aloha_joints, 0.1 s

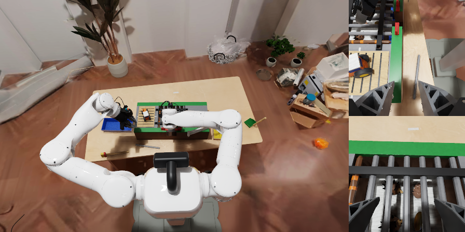R joints -2 -71 -16 -93 138 0 -70, 514 2 141, 59 -3 -81, -4 -100 0, 72. L joints -27 -24 33 -95 -45 14 -70, 403 216 242, -2 -50 -87, -100 5 0, 28. Camera -173 -20 1273, 52 0 -86, -4 -100 -2
[-0.469, -0.416, 0.573, -1.655, -0.778, 0.247, -1.227, 0.33, -0.043, -1.231, -0.276, -1.628, 2.417, 0.008, -1.213, 0.87]

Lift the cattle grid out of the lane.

[-0.469, -0.416, 0.573, -1.655, -0.778, 0.247, -1.227, 0.34, -0.057, -1.238, -0.285, -1.607, 2.407, 0.007, -1.198, 0.87]
